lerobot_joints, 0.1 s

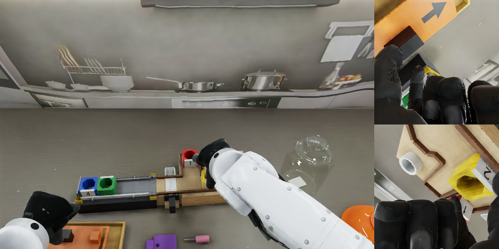R joints -61 -64 39 -90 -82 5 40, 519 -78 92, -1 0 -100, -99 -14 1, 56, tips -33 -121 179, -35 -194 180, -13 -137 112, 2 -131 102, 13 -132 90. L joints 92 -22 -47 -123 74 36 -33, 364 269 88, 6 -1 -100, 100 6 6, 31, tips -1 130 183, -3 176 182, 2 139 117, 13 138 107, 27 128 86. Camera 73 -8 682, 73 0 -68, 1 -100 1
{"right_j1.pos": -60.8, "right_j2.pos": -64.2, "right_j3.pos": 39.3, "right_j4.pos": -90.1, "right_j5.pos": -81.7, "right_j6.pos": 4.9, "right_j7.pos": 39.6, "right_grip.pos": 60, "right_thumb_x.pos": -32.6, "right_thumb_y.pos": -120.7, "right_thumb_z.pos": 179.2, "right_index_x.pos": -35.2, "right_index_y.pos": -193.7, "right_index_z.pos": 180.1, "right_middle_x.pos": -13.0, "right_middle_y.pos": -136.6, "right_middle_z.pos": 112.2, "right_ring_x.pos": 1.5, "right_ring_y.pos": -130.9, "right_ring_z.pos": 102.4, "right_little_x.pos": 12.8, "right_little_y.pos": -132.0, "right_little_z.pos": 90.2, "left_j1.pos": 92.3, "left_j2.pos": -21.9, "left_j3.pos": -46.5, "left_j4.pos": -123.5, "left_j5.pos": 73.8, "left_j6.pos": 36.5, "left_j7.pos": -32.6, "left_grip.pos": 33, "left_thumb_x.pos": -1.2, "left_thumb_y.pos": 130.4, "left_thumb_z.pos": 183.3, "left_index_x.pos": -3.4, "left_index_y.pos": 176.2, "left_index_z.pos": 181.8, "left_middle_x.pos": 2.1, "left_middle_y.pos": 139.2, "left_middle_z.pos": 117.0, "left_ring_x.pos": 13.1, "left_ring_y.pos": 138.1, "left_ring_z.pos": 106.6, "left_little_x.pos": 26.7, "left_little_y.pos": 128.3, "left_little_z.pos": 86.4}

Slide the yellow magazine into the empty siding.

{"right_j1.pos": -61.3, "right_j2.pos": -64.8, "right_j3.pos": 38.8, "right_j4.pos": -88.3, "right_j5.pos": -82.3, "right_j6.pos": 5.3, "right_j7.pos": 37.7, "right_grip.pos": 64, "right_thumb_x.pos": -31.8, "right_thumb_y.pos": -121.4, "right_thumb_z.pos": 179.1, "right_index_x.pos": -35.2, "right_index_y.pos": -193.7, "right_index_z.pos": 180.1, "right_middle_x.pos": -13.0, "right_middle_y.pos": -136.6, "right_middle_z.pos": 112.2, "right_ring_x.pos": 1.5, "right_ring_y.pos": -130.9, "right_ring_z.pos": 102.4, "right_little_x.pos": 12.8, "right_little_y.pos": -132.0, "right_little_z.pos": 90.2, "left_j1.pos": 92.3, "left_j2.pos": -21.9, "left_j3.pos": -46.5, "left_j4.pos": -123.5, "left_j5.pos": 73.8, "left_j6.pos": 36.5, "left_j7.pos": -32.6, "left_grip.pos": 36, "left_thumb_x.pos": -1.0, "left_thumb_y.pos": 130.5, "left_thumb_z.pos": 183.2, "left_index_x.pos": -3.3, "left_index_y.pos": 176.0, "left_index_z.pos": 181.7, "left_middle_x.pos": 2.1, "left_middle_y.pos": 139.2, "left_middle_z.pos": 117.0, "left_ring_x.pos": 13.1, "left_ring_y.pos": 138.1, "left_ring_z.pos": 106.7, "left_little_x.pos": 26.7, "left_little_y.pos": 128.3, "left_little_z.pos": 86.4}
